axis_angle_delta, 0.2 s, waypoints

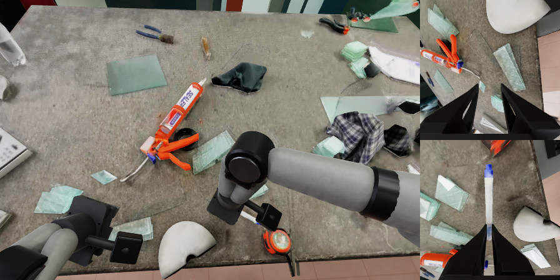R 408 36 74, 10 -4 -99, -84 53 -10, 9. L 371 294 129, 41 -17 -90, -84 30 -44, 42. Camera 259 115 606, 54 -7 -84, -5 -100 5

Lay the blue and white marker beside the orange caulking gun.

right position: 0.6 0.2 1.3; rotation: 0.65 0.48 -0.59 12.7; gripper: 0.0
left position: 0.0 0.0 0.0; gripper: 4.2
